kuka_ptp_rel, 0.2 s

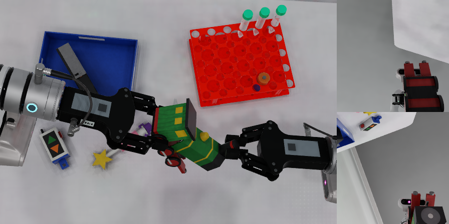R joints 62 73 -40 69 65 97 32, 290 -63 314, 7 100 3, -94 5 34, 16. L joints -92 -74 61 -61 111 102 123, 312 44 348, -18 -94 -28, 93 -7 -36, 48. Camera 172 31 932, 27 0 -96, 0 -100 0

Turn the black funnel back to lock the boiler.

R: PTP_REL {A1 -4.47, A2 4.57, A3 2.10, A4 -4.20, A5 1.37, A6 2.38, A7 -1.36}
R: GRIP(0.0)
L: PTP_REL {A1 7.29, A2 -2.90, A3 -3.48, A4 1.84, A5 -2.80, A6 2.23, A7 3.45}
L: GRIP(3.9)
